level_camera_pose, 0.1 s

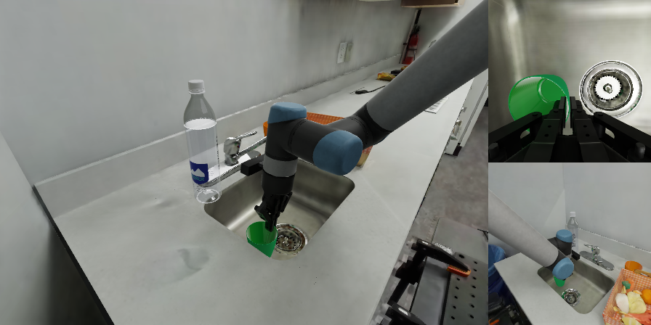R 64 449 459, -8 99 -8, 68 12 73, 5. Camera 552, -1 50 86, 100 1 0
R516612365492599492568512573005

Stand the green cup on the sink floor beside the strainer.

R517612365492599492568511573000
